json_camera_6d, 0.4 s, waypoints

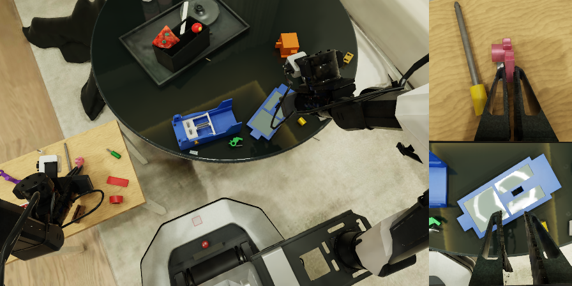R 191 -114 666, -21 -23 95, 93 -35 12, 18. L -386 75 743, -8 -53 84, 100 -9 3, 7. Camera 742, 0 -34 -94
{"right": {"position": [0.191, -0.114, 0.666], "rotation": [-0.309, -0.907, -0.287, 0.927, -0.354, 0.121], "gripper": 0.018}, "left": {"position": [-0.386, 0.075, 0.743], "rotation": [-0.060, -0.841, -0.538, 0.995, -0.092, 0.033], "gripper": 0.007}}

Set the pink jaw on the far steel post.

{"right": {"position": [0.165, -0.122, 0.672], "rotation": [-0.349, -0.900, -0.260, 0.890, -0.406, 0.208], "gripper": 0.050}, "left": {"position": [-0.384, 0.071, 0.733], "rotation": [-0.059, -0.842, -0.536, 0.996, -0.089, 0.030], "gripper": 0.000}}
